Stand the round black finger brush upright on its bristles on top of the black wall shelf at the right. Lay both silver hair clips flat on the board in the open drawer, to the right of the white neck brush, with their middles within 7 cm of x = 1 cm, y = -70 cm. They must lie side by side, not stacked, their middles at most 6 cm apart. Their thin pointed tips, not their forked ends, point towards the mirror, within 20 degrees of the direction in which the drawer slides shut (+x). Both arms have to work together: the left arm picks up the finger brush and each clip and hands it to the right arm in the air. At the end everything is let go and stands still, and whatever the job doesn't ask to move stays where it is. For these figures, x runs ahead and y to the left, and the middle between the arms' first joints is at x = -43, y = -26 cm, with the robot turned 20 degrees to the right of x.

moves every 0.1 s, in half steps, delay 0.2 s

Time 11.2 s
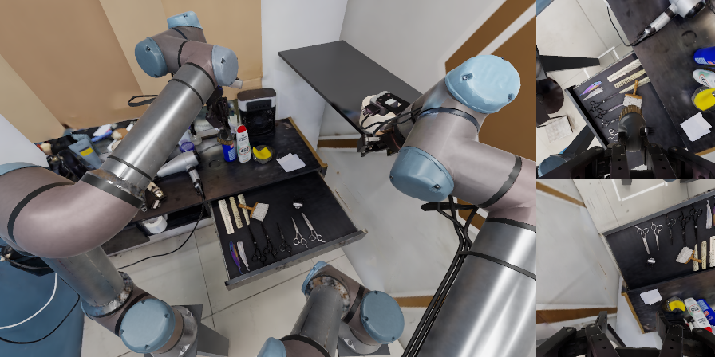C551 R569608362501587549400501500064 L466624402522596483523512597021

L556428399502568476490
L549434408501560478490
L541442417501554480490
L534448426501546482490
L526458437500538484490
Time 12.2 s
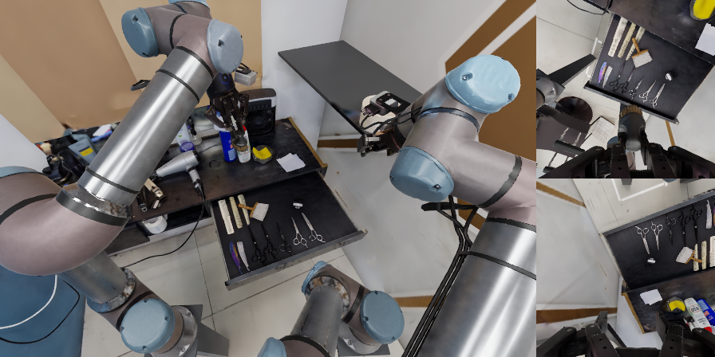C551 R569608362501587549400501500064 L480607377528591469573501569021

L503496496
hold
R493500507502498500500
R474498524506490499500
R442496550514478498500
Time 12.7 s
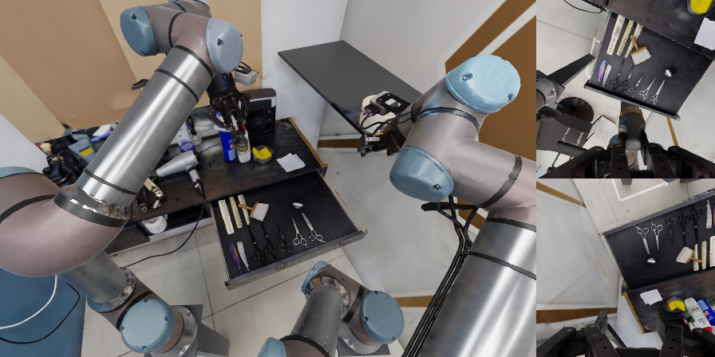C551 R569608362501587549400501500064 L480606376529591469574500567021

R399494575522466499500
R348492592530452501500
R295490595538442506500
R242490583541432510500
R287492556533446509500
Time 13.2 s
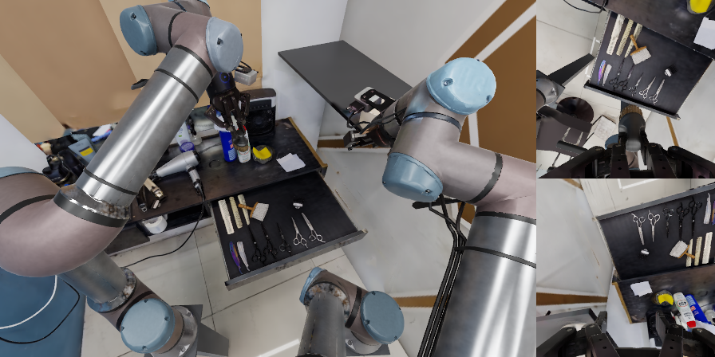C551 R559607370494583556401502487064 L480606376529591469574500567021

R259492529534442513500
R241492500532440517500
R291494490526452514500
R276494467524450518500
R284494446521452520500
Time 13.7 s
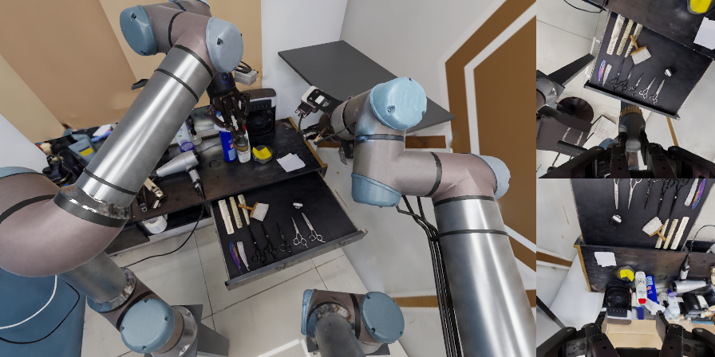C551 R524606378471571565410502457064 L480606376529591469574500567021

R295494436519454519500
R332496437516462517500
R386498452510474512500
R432498469507484507500
R464500482503492505500
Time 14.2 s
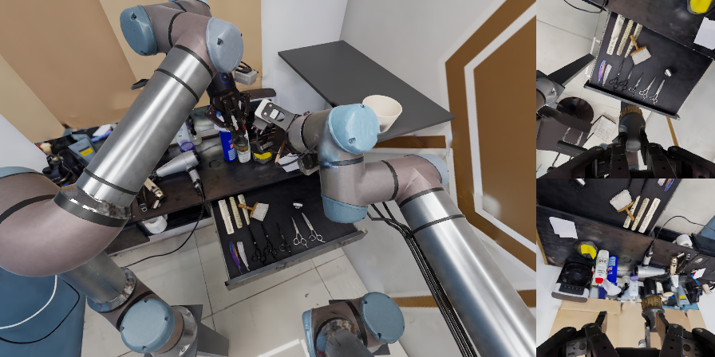C551 R493605372450560562422500437064 L480606376529591469574500567021

R483500491
R493500495
R496500497
hold
hold
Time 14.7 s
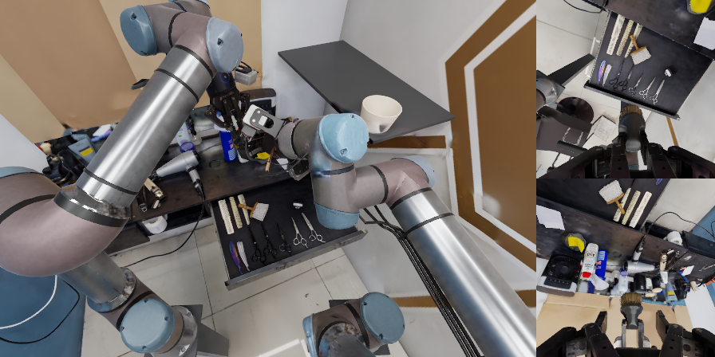C551 R487605369445557561425500433064 L480606376529591469574500567021

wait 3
R485514520
R457546552
R441562566
R448556559
R461542541
R478526523
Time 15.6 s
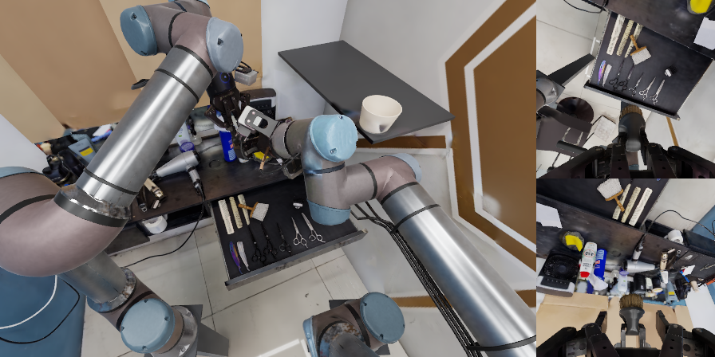C551 R483609373445557561426499433064 L480606376529591469574500567020

R488514512
R495506505
R497504504
hold
hold
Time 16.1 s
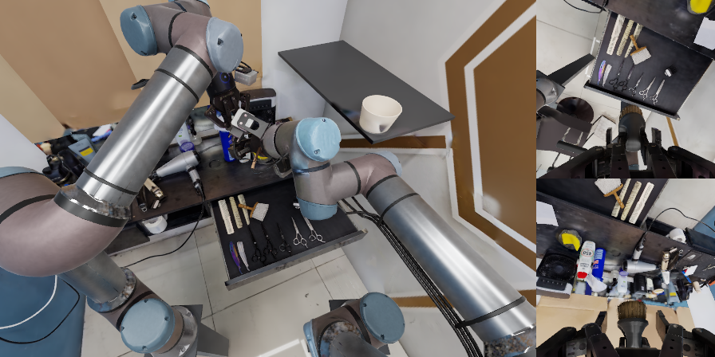C551 R479613377445557561426499433064 L480606376529591469574500567020

R500500500500500498460
R500498498500500498460
R500498498500500500460
hold
R500496500500500500460
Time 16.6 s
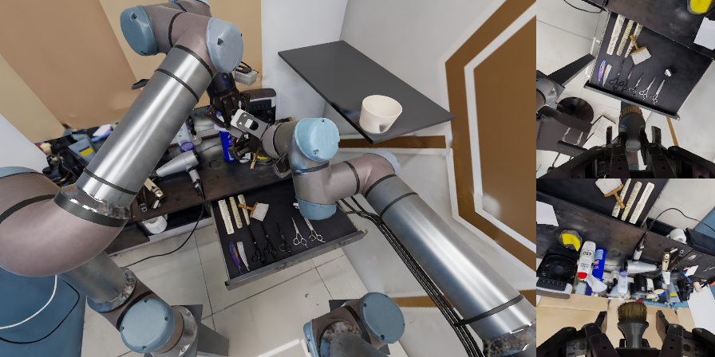C551 R479613377445557561425500433058 L480606376529591469574500567020

R502496500500500500461
R502496500500500500461
R502496500502500500461
hold
hold
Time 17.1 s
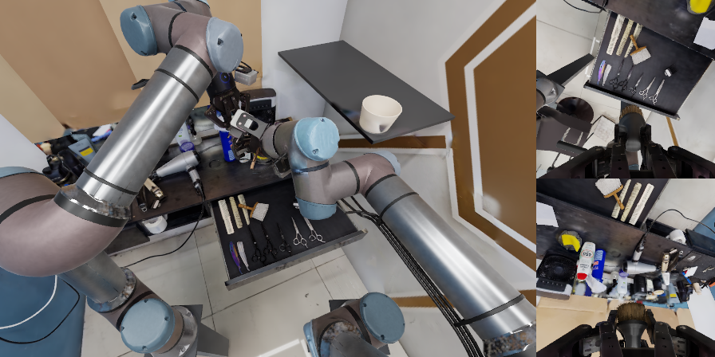C551 R479613377445558560426500433039 L480606376529591469574500567021

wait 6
L498502500500500502516
L498502500500500502516
L498500500500500502516
L496500501500500502516
L488462514500500500509
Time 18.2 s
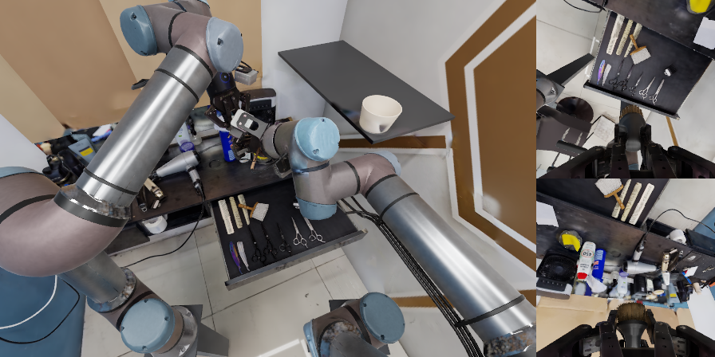C551 R479613377445557561426500433039 L480606376529591469574500567024

L477424529
L475418531500500500486
R500504500 L475424529500500500486
R500504500 L481446519500500500486
L488464514
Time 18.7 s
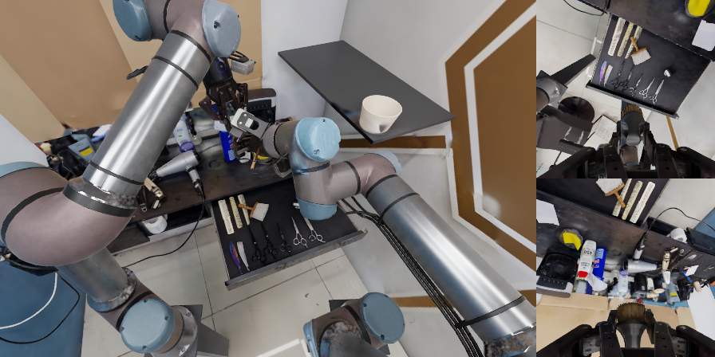C551 R479613377445557561426500433039 L478599378528590468574500567036

L493478509
L495488505
L497494504
L497498504
hold
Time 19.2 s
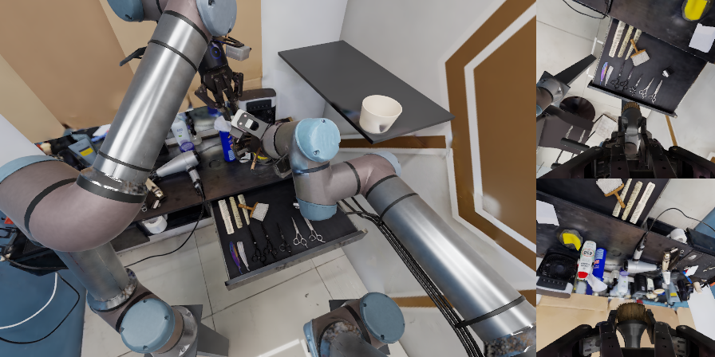C551 R479613377445557561426500433039 L477594380528590468574500567022

R503498509498502500490
R515494535494512499490
R533486576488528498490
R558478622484546498490
R587470669478564497490
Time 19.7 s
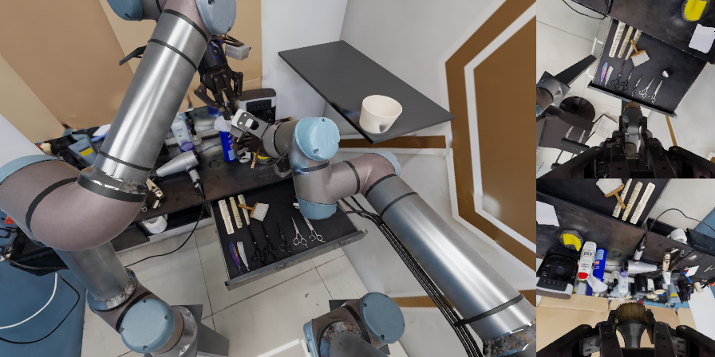C551 R479613378446558561425500434039 L476594380528590468574500567022

R617464711476582496490
R647460740474598496490
R622468691480580497490
R645468701482590497490
R666468708486598496490
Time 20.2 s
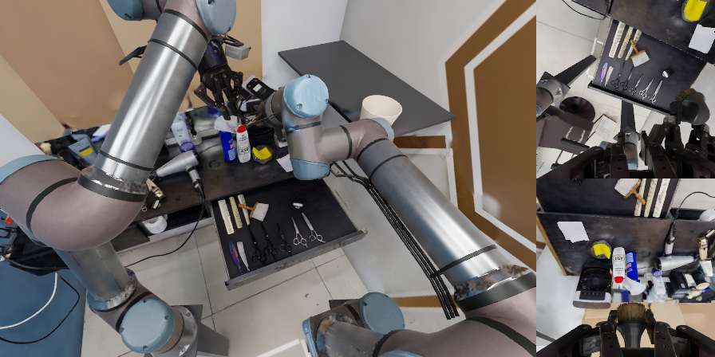C551 R493609404470566569407495464039 L476594380528591468574500567022

R636474665490580496490
R665470678495590495490
R684470681497598493490
R652474641499578494490
R673472647504588490490
